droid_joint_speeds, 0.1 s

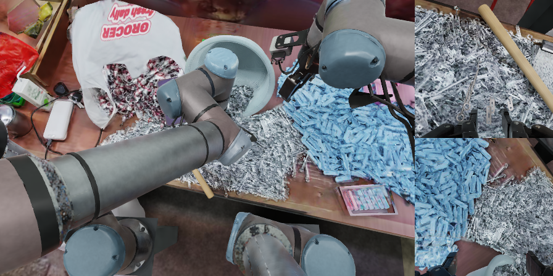R joints 76 -102 114 -102 -90 -57, 413 -217 233, 1 0 -100, -69 72 0, 88. L joints 41 -81 122 -118 -94 -53, 346 21 44, -19 12 -97, -6 99 14, 34. Camera 73 -9 753, 35 4 -94, 4 -100 -3

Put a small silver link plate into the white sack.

[0.00, 0.00, 0.00, 0.00, 0.00, 0.00, 0.00, -0.02, 0.03, 0.07, -0.12, 0.01, -0.02, 0.84]
